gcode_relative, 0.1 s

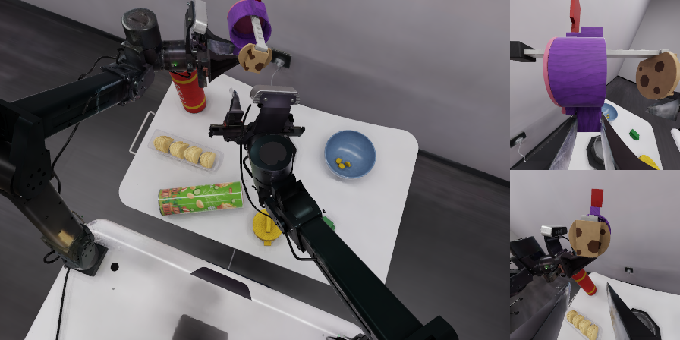R 374 52 329, 82 54 -19, 45 -82 -35, 52. L 473 113 307, 45 -89 -9, -85 -46 25, 31. Camera 75 -68 912, 28 10 -95, 34 -94 0

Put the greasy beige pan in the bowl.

T1 G91 G1 X-0.5 Y-2.6 Z6.2 A0.0 B0.3 C-0.8 S52.2
T2 G91 G1 X0.0 Y0.0 Z0.0 A0.0 B0.0 C0.0 S0.0
